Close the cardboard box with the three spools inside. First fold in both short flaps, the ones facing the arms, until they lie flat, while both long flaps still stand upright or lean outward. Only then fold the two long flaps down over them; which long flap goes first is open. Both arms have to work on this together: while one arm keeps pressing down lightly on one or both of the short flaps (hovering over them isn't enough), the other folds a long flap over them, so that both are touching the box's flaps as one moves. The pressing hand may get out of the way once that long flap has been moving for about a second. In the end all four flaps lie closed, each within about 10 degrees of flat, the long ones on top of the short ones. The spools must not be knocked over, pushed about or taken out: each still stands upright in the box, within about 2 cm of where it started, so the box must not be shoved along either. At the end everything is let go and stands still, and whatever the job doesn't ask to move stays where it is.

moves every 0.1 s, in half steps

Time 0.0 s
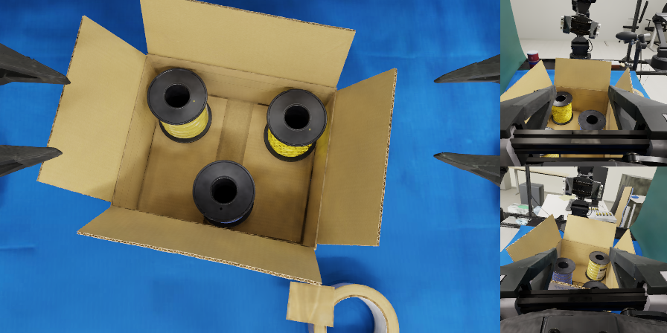C577 R543599283400500502502484599060 L459598284600501497497498400061

R498508497500498487460 L495508507501498512460
R497514492499498473460 L491514515500494523460
R495510491500496467460 L488514520499492528460
R497504490498496468472 L486504524500490526472
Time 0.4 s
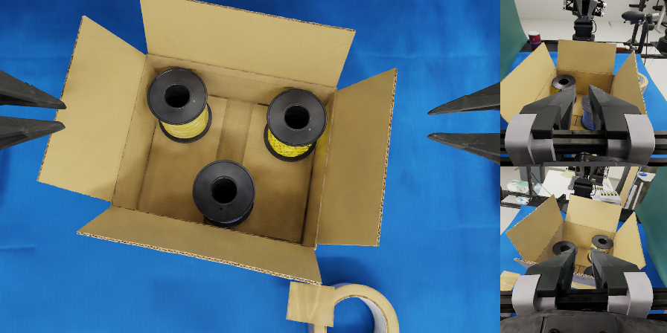C577 R543603283401516501499484599007 L457603285599516499500498400007

R497500487496496472486 L485500522500490523486
R496500485493496475500 L485498522502492522500
R496502485491498476500 L482498522503492520500
R496502485490498477500 L482500522502492522500
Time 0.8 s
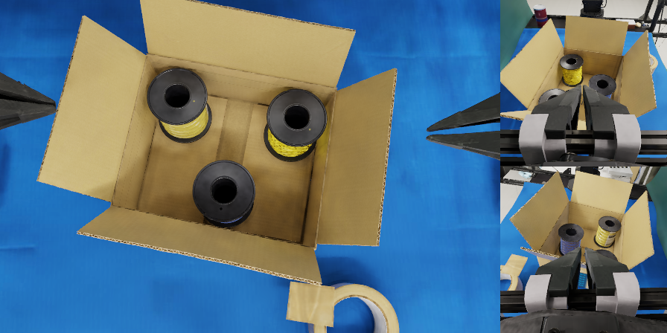C577 R544606281406533499495487599000 L454606289595531504504499400000

R497502487491500476500 L480500520500492523500
R497502487491500476500 L480500520500494523500
R499504488493500475500 L478502520501494524500
R499508488493502472500 L476506519500492526500
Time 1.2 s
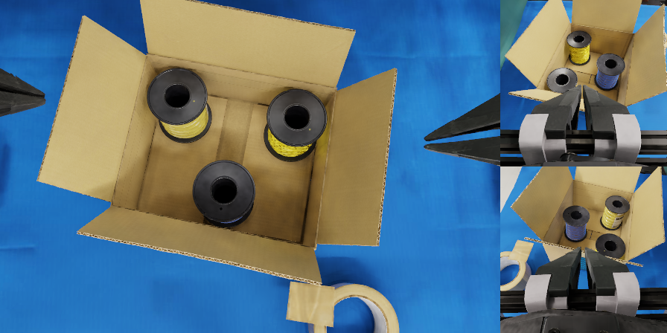C577 R544609280413549498494492600000 L449610292588547507508500400000

R500512490492504471500 L477510516499494528500
R500514487494504469500 L477514516498494530500
R500514490495504471500 L475520517496494531500
R501514492497502474500 L480516513497494528500
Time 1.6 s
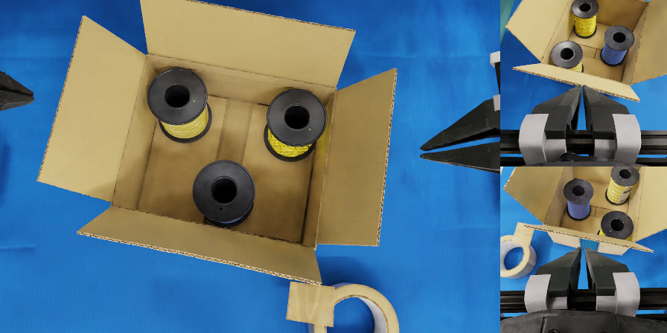C577 R545614278424565499496497600000 L444615294577563508511500401000

R499510493498502478500 L485512510499496524500
R499504493498504484500 L488506507498498520500
R499504493499502488500 L491504507497496515500
R498500494500502490500 L495502509497496512500
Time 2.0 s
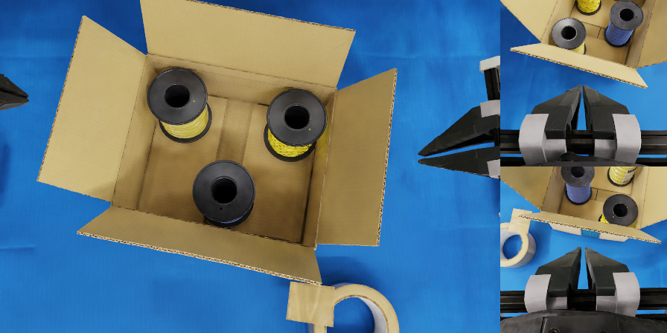C577 R546617278432573500497497600000 L442618295568573508512500401000

R496498495498502491500 L495502507499498511500
R497500492498502491500 L495500507499498511500
R498500494498502491500 L495500507499498511500
R496494495 L498496507498498507500
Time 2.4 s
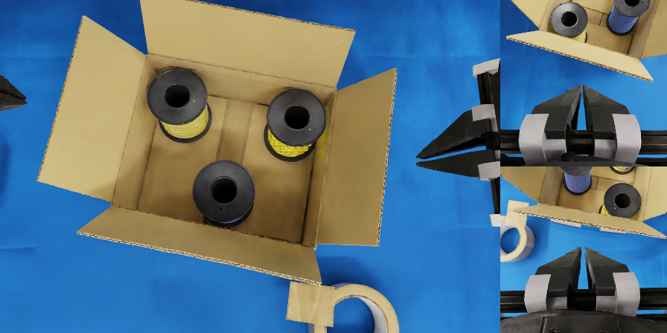C577 R546620278438579501498498600000 L440621295561579507513499401000

R496490495 L501492504
R495486497 L504488505
R495486497 L505488503
R493486495 L505488503
R495486497 L505486503
R495486497 L505486503
R495486497 L505486503
R495486497 L505486503
R495488497 L505488503
R495486497 L505488503
R495486497 L505486503
R495486497 L505486503
R495486497 L505488503
R495486497 L504488502
R495486497 L505488503
R495486497 L505488503
R495486497 L505488503
R495486497 L505486503
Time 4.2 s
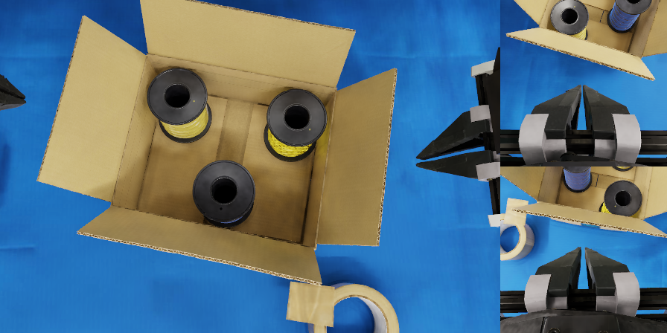C577 R546620278439579501498498600000 L439621295560580507513499401000

R493486495 L504488502
R496490495 L504488502
R496490495 L505486503
R496490498 L505488503
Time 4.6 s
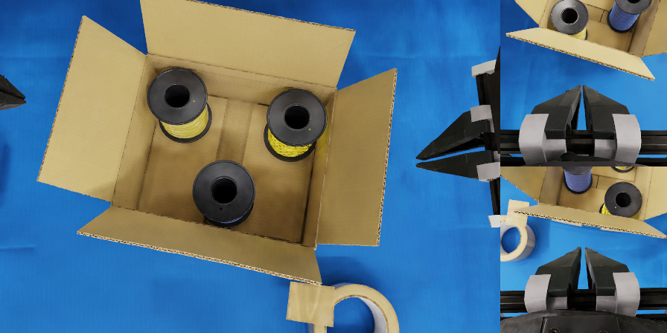C577 R546619278439579501498498600000 L439621295560580507513499401000

R498492497 L504488502
R496490498 L505488503
R496490498 L505488503
R487516500 L512510503
R481542502 L519534505
R465558507 L532552502
R453560511502502499500 L544558498502502499500
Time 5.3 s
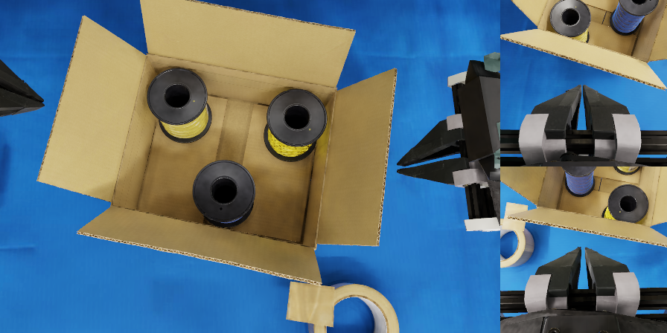C577 R541626277438578500498499600000 L443627296561579508514499401000

R464540513 L533538497
R454516513 L543514494
R437496514 L559498491
R440486514 L558492490
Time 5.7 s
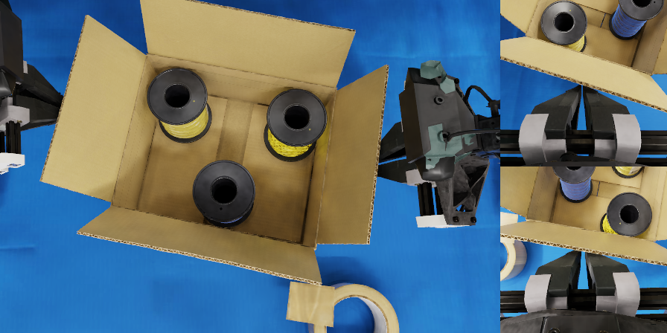C577 R533630279440580501498498600000 L451632295559580507514499401000

R434482516 L565480489
R425482518 L575474492
R432482518 L567474491
R434500516 L570488488
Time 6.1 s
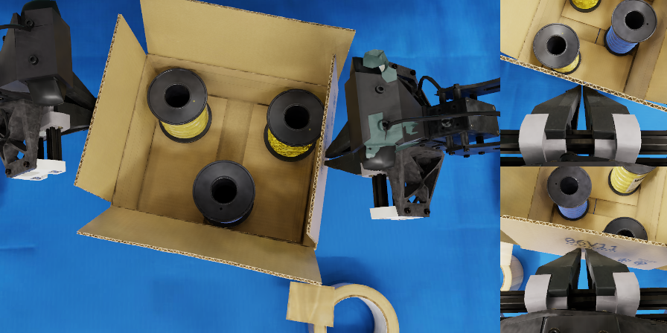C577 R522630281440580501498498600000 L461632293559581507514499401000

R431516516 L574502488
R444512513499502506500 L561502490
R450518514499502506500 L552514492
R450528514 L551526493501502494500
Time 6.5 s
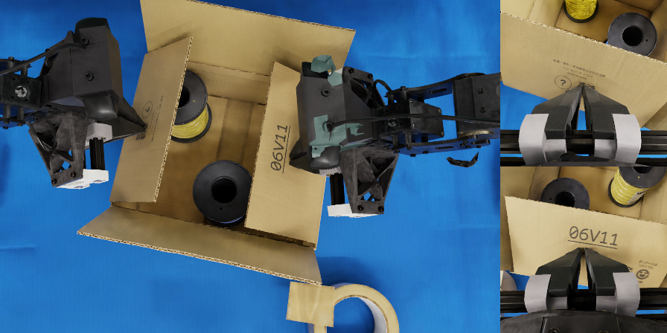C577 R513636282440580500498498600000 L470637292558581508514500401000

R461530512 L542528495
R475526510 L531524494501500494500
R485516507499502506500 L520518497
R492516509 L512518496
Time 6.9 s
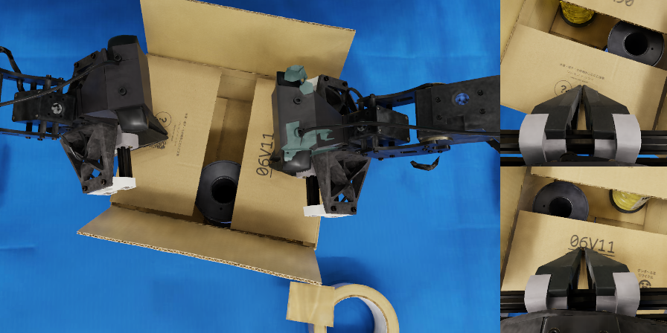C577 R508642282439579500498499600000 L475642291559580508514499401000

R499518508 L506516498
R502518509 L506514498
R505518506 L500516497
R508522507 L496518498
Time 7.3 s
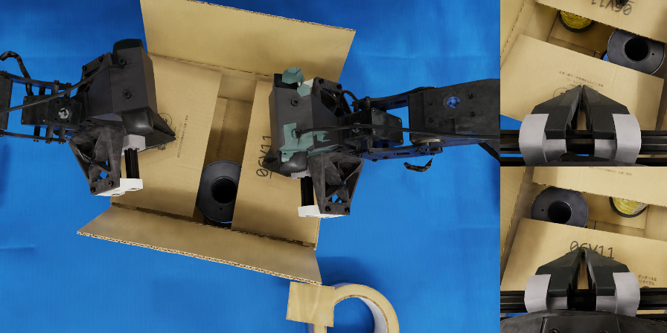C577 R507643282437577500499499600000 L477643291562578508514499401000

R509522505 L493518498
R512522506 L490518497
R513490507501498494500 L490516497
R515462509501494492500 L489516499
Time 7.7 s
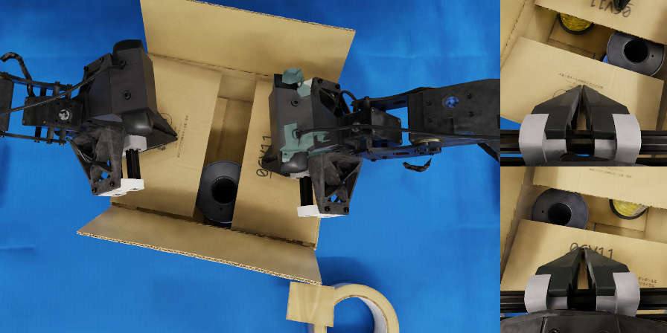C577 R507643283437578500497498600000 L477643291563577508514499401000

R513452510501494492500 L489516499
R508430517501494494500 L489516499
R502404519500494500500 L489518499
R500396520500494503500 L489516499
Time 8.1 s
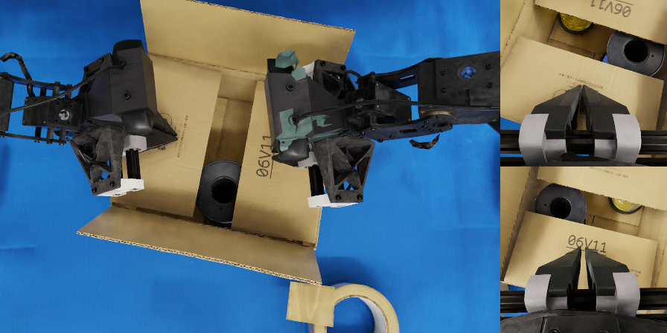C577 R509635284444583497492498600000 L477643291563577508514499401000

R508400529500494503500 L488516497
R512402539500494503500 L489514499
R516400546500494503500 L489516499
R512426534499496506500 L489516499
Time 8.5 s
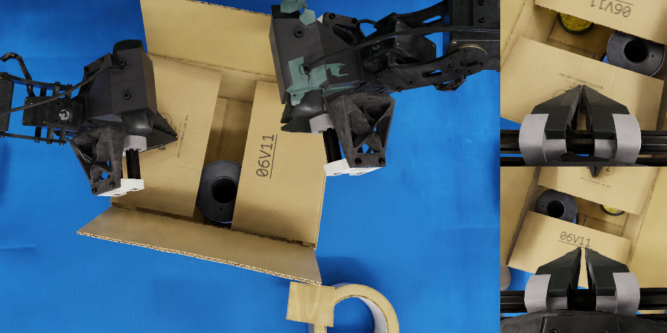C577 R511623290446584494487498599000 L477643291563577508514499401000

R512432539499496506500 L489514499
R518432549500494503500 L489516499
R523426565500492503500 L489516499
R517438550 L488516497
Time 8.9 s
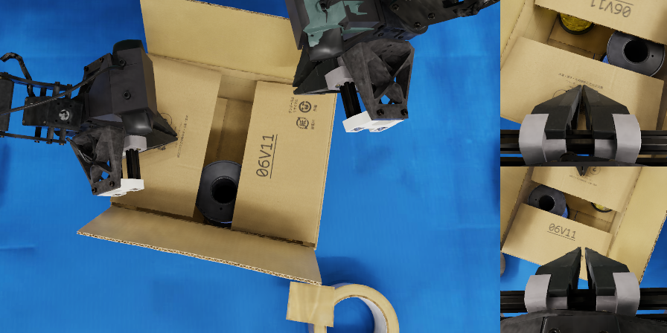C577 R514616299448585492482499598000 L477643291563577508514499401000

R516450553 L489514499
R517454560 L489514499
R521452578501500504500 L489514499
R516460559 L489516499
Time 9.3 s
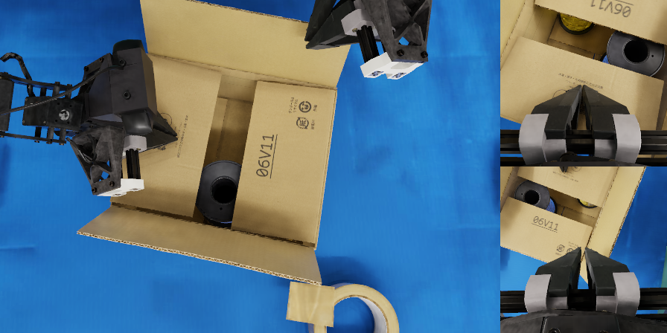C577 R517611309448585491481499598000 L477643291563577508514499401000

R512484554 L489516499
R512502557 L489514499
R513510571 L489516499
R512528564499504506500 L489518499
